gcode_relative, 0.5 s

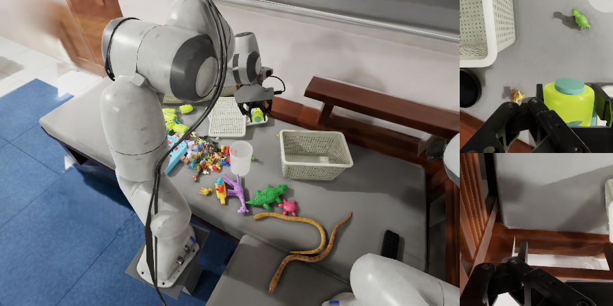R 347 -361 374, 46 -1 -89, -1 100 -1, 88. L 533 190 170, -3 -25 -97, -28 93 -23, 53. Camera -200 5 859, 58 25 -77, 39 -92 0

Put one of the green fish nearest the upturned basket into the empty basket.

T2 G91 G1 X-5.8 Y-72.6 Z11.0 A-2.6 B1.6 C10.7 S12.9
